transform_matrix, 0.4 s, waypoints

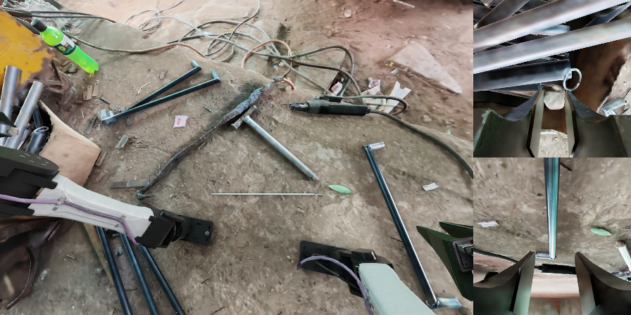R 117 -380 118, 19 8 -98, -34 94 1, 46. L 187 734 204, 9 61 -79, 100 -7 6, 24. Camera 94 6 551, 28 16 -95, 17 -98 -11
right matrix: -0.922 -0.339 0.185 0.117 -0.330 0.941 0.079 -0.380 -0.201 0.011 -0.980 0.118; gripper: 0.046
left matrix: 0.020 0.995 0.093 0.187 0.789 -0.073 0.610 0.734 0.614 0.061 -0.787 0.204; gripper: 0.024

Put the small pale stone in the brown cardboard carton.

right matrix: -0.922 -0.340 0.185 0.117 -0.331 0.940 0.080 -0.380 -0.201 0.012 -0.979 0.118
left matrix: 0.057 0.996 0.074 0.188 0.832 -0.088 0.547 0.742 0.552 0.031 -0.834 0.156; gripper: 0.021
